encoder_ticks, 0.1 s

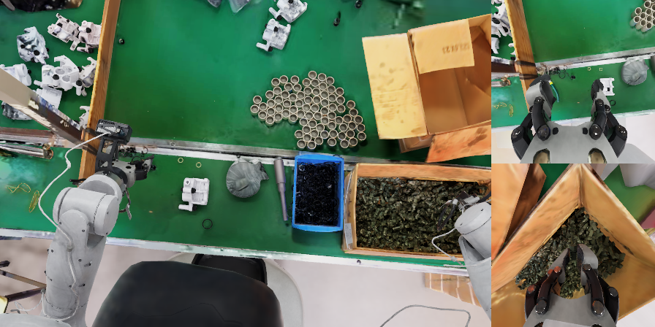R joints -45 -2 27 -95 21 41 24, 394 -583 139, 39 -31 -87, -63 -78 0, 14. L joints 96 -79 -88 -134 80 7 -80, 374 249 195, 61 -3 -79, -5 -100 0, 71. Camera 216 -45 1173, 18 3 -98, 15 -99 0
1537,2030,2358,971,2287,2515,2318,14,3137,1153,1048,527,2956,2125,1133,71

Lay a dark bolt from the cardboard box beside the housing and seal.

1539,2046,2359,943,2282,2513,2324,0,3137,1153,1048,527,2956,2125,1133,72
